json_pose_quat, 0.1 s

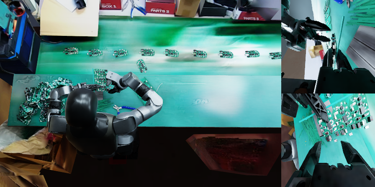R 240 -49 69, -1 65 -76, 93 -27 -24, 50. L 243 18 73, 27 -89 -37, -9 35 -93, 7. Camera -197 -206 1360, 30 0 -95, -1 -100 0
{"right": {"position": [0.240, -0.049, 0.069], "rotation": [0.289, -0.774, -0.529, -0.193], "gripper": 0.050}, "left": {"position": [0.243, 0.018, 0.073], "rotation": [0.089, -0.115, 0.818, -0.556], "gripper": 0.007}}

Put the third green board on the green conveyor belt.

{"right": {"position": [0.242, -0.045, 0.064], "rotation": [0.296, -0.772, -0.526, -0.197], "gripper": 0.051}, "left": {"rotation": [0.089, -0.114, 0.818, -0.557], "gripper": 0.000}}
